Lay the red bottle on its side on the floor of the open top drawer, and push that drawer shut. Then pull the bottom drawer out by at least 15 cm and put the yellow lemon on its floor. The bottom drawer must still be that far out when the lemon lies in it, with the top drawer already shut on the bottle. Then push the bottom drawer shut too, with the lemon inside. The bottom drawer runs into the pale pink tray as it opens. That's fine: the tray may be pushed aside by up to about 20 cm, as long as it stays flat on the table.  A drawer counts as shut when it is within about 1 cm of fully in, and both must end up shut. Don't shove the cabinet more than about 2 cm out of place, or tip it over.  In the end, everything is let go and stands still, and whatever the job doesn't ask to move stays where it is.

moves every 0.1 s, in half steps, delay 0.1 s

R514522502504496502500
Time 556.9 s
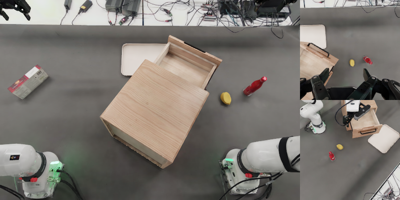C567 R621633404500600503600500498086e629597288

R530542504508492504500
R542560504510490508500
R540558502512488508500
R536558504512488508500
R538560504512488506500
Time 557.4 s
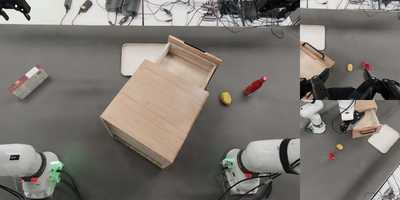C567 R631646406495599511600505507086e630596281

R540558502512488508500
R538558502512488508500
R538558498512488508500
R538558498512488508500
R538556496512486508500
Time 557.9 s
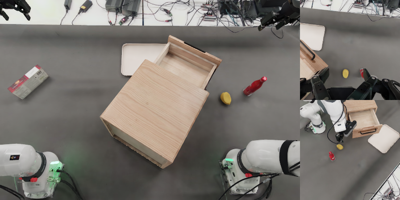C567 R641662407487597519598510519086e632595275

R538556496514486508500
R536556494514486508500
R538556492514486508500
R538554490514486510500
R538554488514486510500
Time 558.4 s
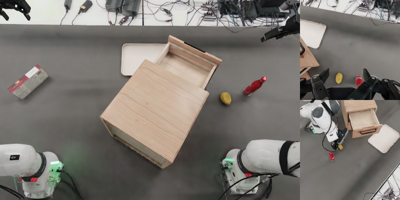C567 R652676405477593527594513532086e634595273

R536554486516484510500
R538554486516484510500
R538554484516484510500
R538554482516484510500
R534552480516484510500
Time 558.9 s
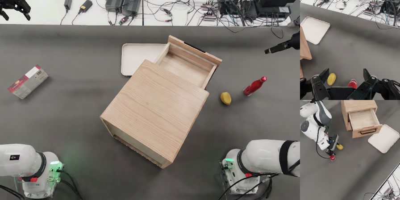C567 R662691400465587535587516548086e637596274

R534550476516484510500
R534550474516482510500
R534548470518482512500
R536546466518482512500
R534546464518482512500
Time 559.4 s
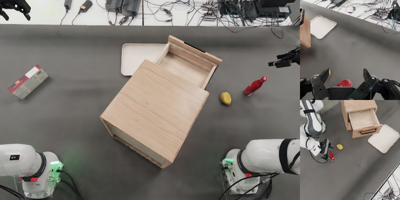C567 R671704392451578540576515563086e641597280

R532544462518480512500
R532542464518480512500
R534542462518480512500
R532542462518482510500
R532542460518482510500
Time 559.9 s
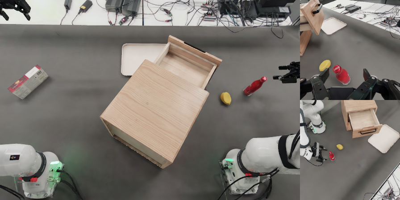C567 R680716381437566541563512577086e647601291

R532540460518480512500
R534542462518480512500
R532546466516482512500
R516528482510490506500
R506524492508492506500
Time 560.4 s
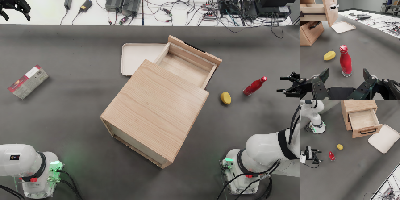C567 R687727371425554539549506587086e657609306

R498526498510490504500
R502538492510490506500
R504532494506494506500
R498514502504496504500
R494508506
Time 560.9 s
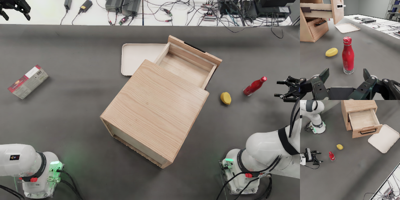C567 R686733370421549537543502590086e662615312

R494514506504498500500
R494516504e516506496
R496514504502498502500e518506494
R496512502
R496510502502498502500
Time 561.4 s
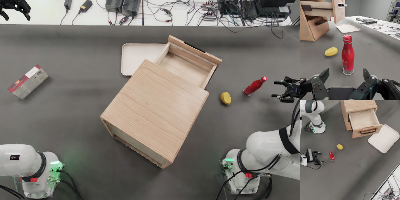C567 R685737371420547537542501591086e664616312

R496506504
R498502502
hold
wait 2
R480508512
R460520522
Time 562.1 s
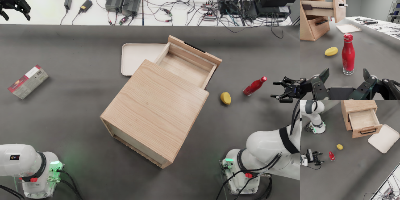C567 R684738371419546537542501591086e664617314

R442532530
R440534530
R446530528
R446532528e496500504
R452530524e500502502
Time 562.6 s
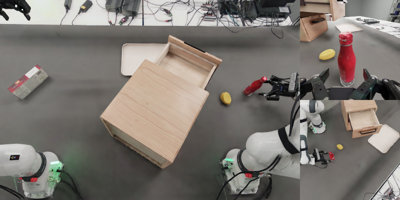C567 R669745378419546536541501591086e661617316

R460526522
R482512510500500500460
R494506504500500498460
R502502500500500498460
R502500500500500500460
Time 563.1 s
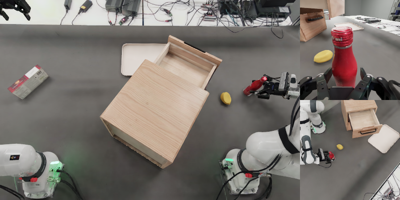C567 R663749381419547536541500591063e661618317

R500500500500500500460
R500500500500500500460e510498490
R500502500500500500460e512498488
R500502500500500500460
R500474500500500498460
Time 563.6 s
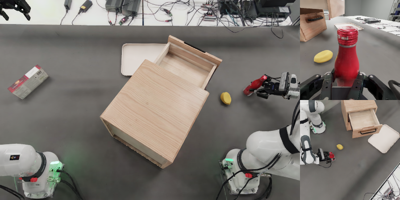C567 R663748381419546536541500591047e661616314

R500448500
R498410500
R498396496
R498414494
R498434496
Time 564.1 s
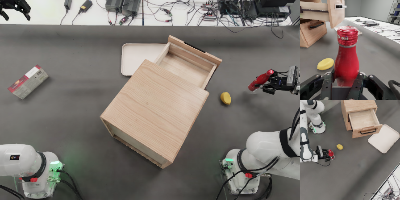C567 R664730382420547537541499591047e657609307

R496472496
R498490496
R498500496
hold
hold
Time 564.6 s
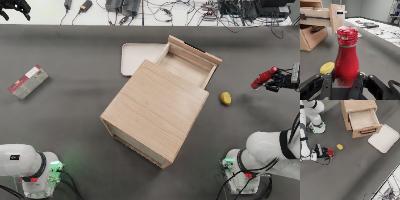C567 R664726381420547536541500591047e652605300

hold
R482478508494500492490
R466458516490502484490
R442430526484502472490
R432422525482504468490
R434426525480504464490
R434428525480504464490
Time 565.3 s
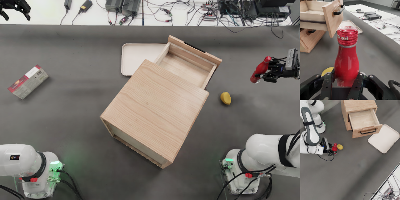C567 R650710388434568530543502590047e640598285

R438430526480504464490
R438426528480504466490
R440426528480504466490
R442426530480504464490
R438430526480504464490
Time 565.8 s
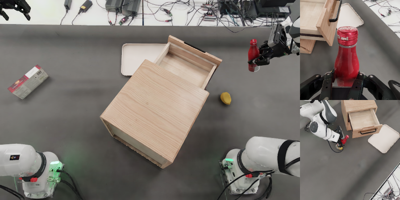C567 R634691395460590518546503589047e630595272

R434432521480504466490
R438444516484502470490
R444454512486502472490
R446468506486504476490
R442468506486504476490
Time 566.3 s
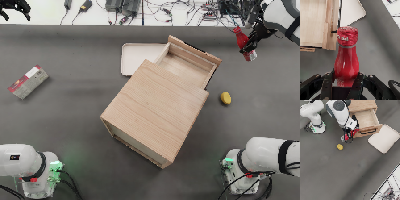C567 R617678398485599505549503587047e626595275

R438472502486502476490
R438476500486502476490
R434482493488502478490
R434486491490502480490
R434492485490502480490
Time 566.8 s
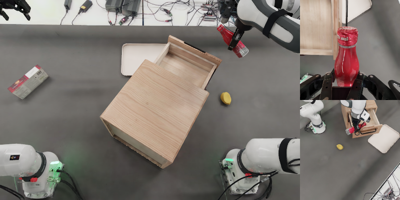C567 R600673396505600494551503586047e624597284

R436496485490502480490
R436500483490502482490
R436504481490502484490
R436504477490502484490
R436504479492502482490
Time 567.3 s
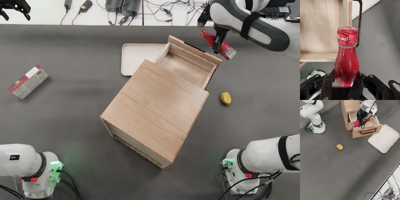C567 R584674390521597485553502585047e621599294

R434506479492502482490
R436506479492502484490
R438514480492502486490
R440518482492500486490
R446534484494500486490
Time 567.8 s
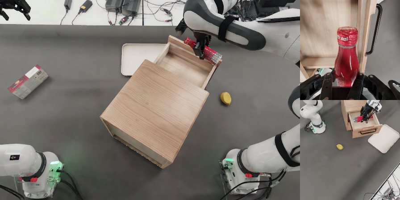C567 R568677384534591477554501584047e616605306

R452544486494502488490
R468556490496500494490
R478562494
R486566498
R490566498
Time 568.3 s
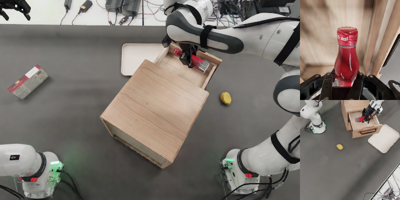C567 R560692381539588474554501584047e611610313

R494542500
R496534502
R496530500
R494540498
R494534500
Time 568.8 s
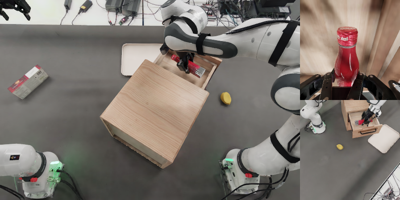C567 R559703380539588474554501584047e611611315

R496522502
R496516502
R496518500
R496516500
R498514500
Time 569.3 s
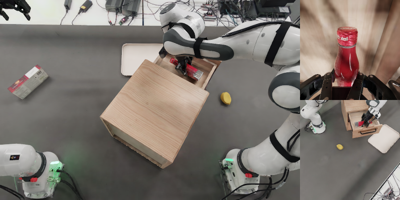C567 R558708380539588474554501584047e610612316

R498514502
R496514502
R496508502500500498522
R498502500500500498522
R498500500500500500522
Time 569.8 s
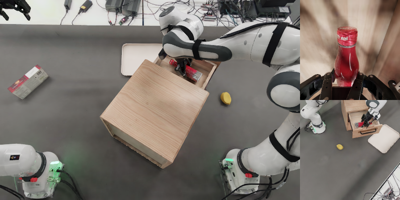C567 R558710380540588474554500584054e610613317

R498500500500500500514
R498502500500500500505
hold
hold
hold
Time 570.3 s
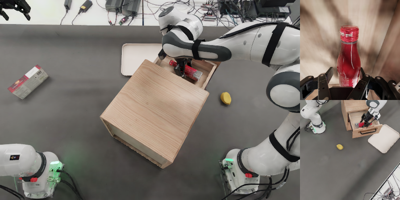C567 R558710380540588474554500584068e610612316

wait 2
R502470502498502504500
R506440506498502508500
R512400506494502514500
R514388504492504516500
R522394510490506522460
R534404518488506526460
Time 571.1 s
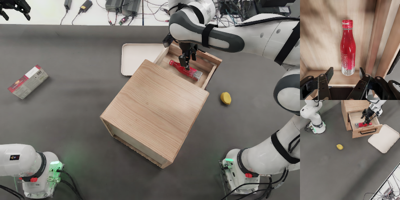C567 R560688383528591469556511582065e614609313

R552440524486506528460
R556470524486506530460
R558500528488506530460
R558502528488506530464
R558500526488506530474
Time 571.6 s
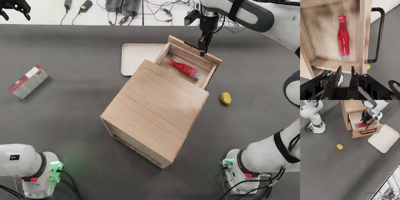C567 R575680391501591458555534576017e622608314

R556500528488506530483
R560500530488506530493
R558500530486504530500
R556506528486504528500
R554512530488506528500
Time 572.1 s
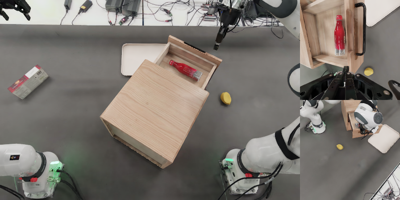C567 R590681399476582449547556568000e631612319

R540534520492504522500
R526552510494504516500
R500568496498500506500
R490570490
R478546468
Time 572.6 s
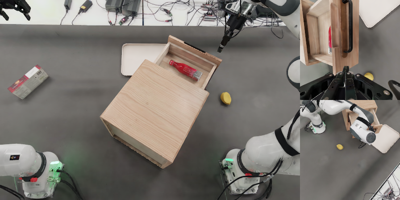C567 R595694401465576445541565564000e636615323

R472526452
R464504438e494458448
R463498436
R462496438
R459496432
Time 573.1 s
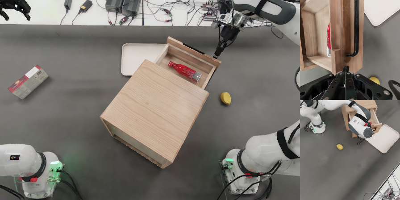C567 R587697388465577446542564565000e634608314

R457496432
R457496434
R459496434
R459496436
R457496434
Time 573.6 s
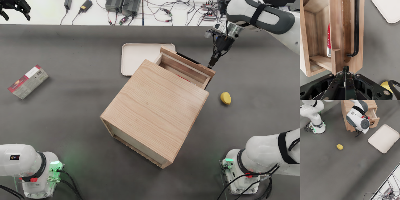C567 R577696372466577446541564565000e629601301

R457496434
R457498434
R458498438
R474500460
R478500466
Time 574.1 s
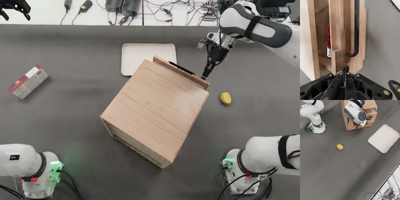C567 R568695358466577446541564565000e624598289

R480500468
R476498462
R478498466
R484500476
R488500480
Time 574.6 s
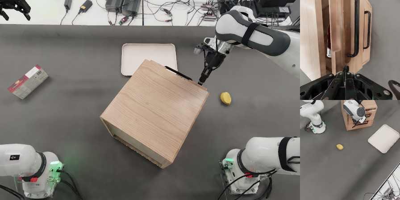C567 R564695352466577446541564565000e622597283

R488502482
R488500480
R488500482
R490500482
R490500484
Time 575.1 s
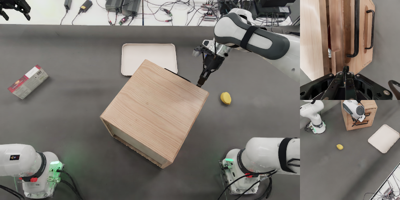C567 R562694348466577446541564565000e621596281

R492502488
R496502492
R498502496
R498502496
R498502496
R498502496
R498500496
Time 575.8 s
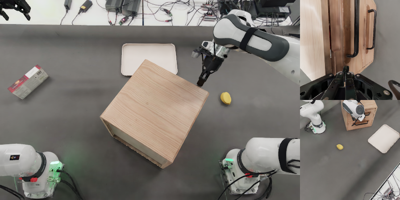C567 R561695347465577446541564565000e621596280

hold
hold
hold
hold
hold
R504506522496500502536
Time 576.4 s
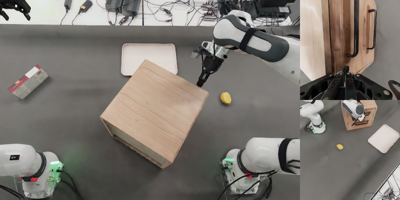C567 R561695347465577446541564565000e621597282

R506514544494500504536
R505524564490500506533
R505528568490500506524
R498532560490500506514
R492536556490500506506
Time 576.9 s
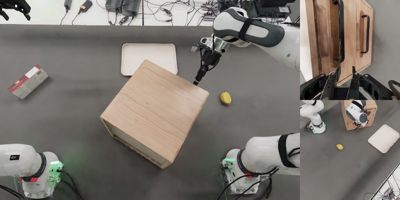C567 R561700359461570441538571559036e626601299

R486546550490498506500
R482550548490498504500
R476550540490500504500
R474552534490500506500
R474556530490500506500
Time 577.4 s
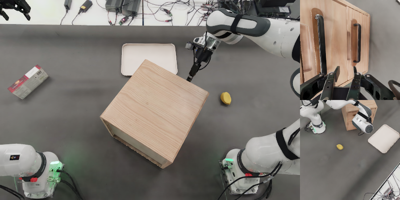C567 R555711369456561434533579551036e629612319

R472558530490498506500
R468556524492498504500
R468556516492500504500
R470554494
R470550478496500500500
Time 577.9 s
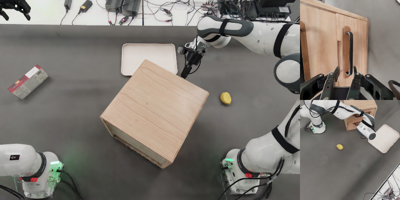C567 R547725372454553429529585544036e628623332

R470542464
R470538462
R480532470
R486524478
R494512492
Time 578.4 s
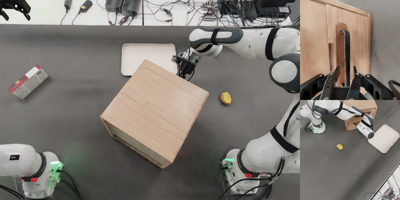C567 R540733363454552428529585543036e626625333

R500506498
R502504502502500500464
R502506502502500500464
R502506502502500500467
R502506502502500500477
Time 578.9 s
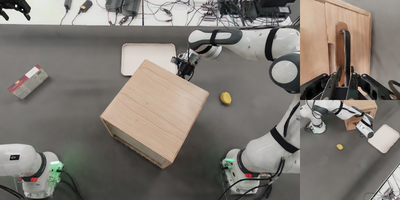C567 R540733363454553429529585544014e626625333

R500500500500500500486
R500502498500500500486
R512502518500500500486
R526502538
R538502558
R543504566
R542504562
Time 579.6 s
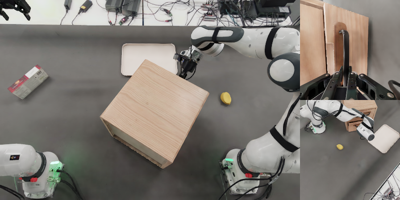C567 R546734372453553429529585544014e628628336

R540504560
R540504560
R540504560
R542504560
R542504560
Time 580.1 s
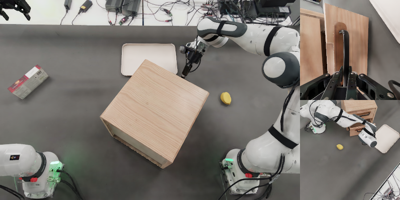C567 R555735386453553429529585544014e630637342

R542504560
R540504558
R528502538
R524502534
R524502530
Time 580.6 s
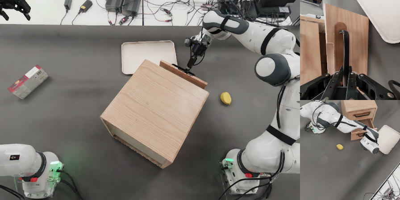C567 R562735397453552429528585544014e630647346

R526502536
R524502532
R518502522
R516502518
R514502518
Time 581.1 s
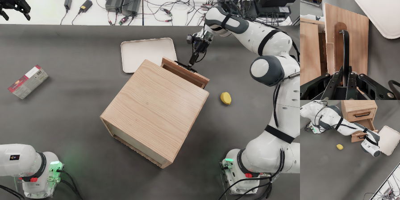C567 R566736403454552429528585544014e630653349

R516502518
R514502516
R514502516
R514502514
R510502510500500498524
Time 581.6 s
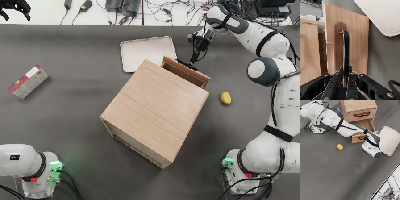C567 R568736406454552429528585544014e629657350

R506502504500500498524
R506502502500500498524
R504504502500500498515
R504504502500500498506
R502504502
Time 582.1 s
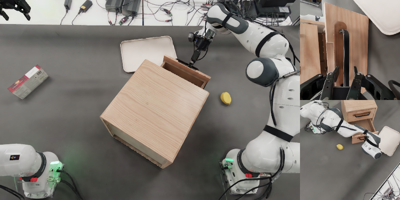C567 R568736407454553428529585544039e629658350

hold
hold
hold
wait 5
R514484516502502498500
R530470532502504494500
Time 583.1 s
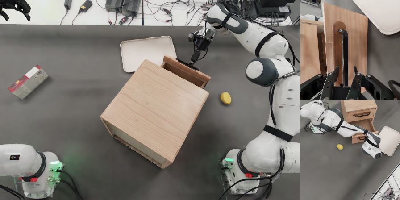C567 R569736407454553429530585544039e630656349

R548462518504510486500
R554470494506512478500
R556478464510514474500
R554476454510516472500
R554486450510518472500
